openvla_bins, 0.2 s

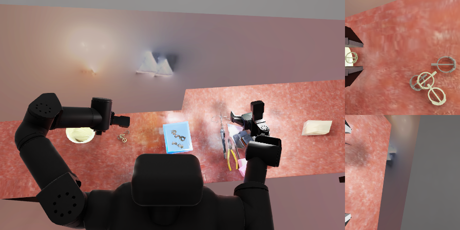R 324 -29 1213, -18 -55 81, 97 -22 7, 107. L -360 68 1285, -31 33 89, 0 94 -35, 31. Camera 1259, 1 -35 -94

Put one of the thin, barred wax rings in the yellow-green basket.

128 128 128 128 128 128 255 126 128 130 128 128 128 77
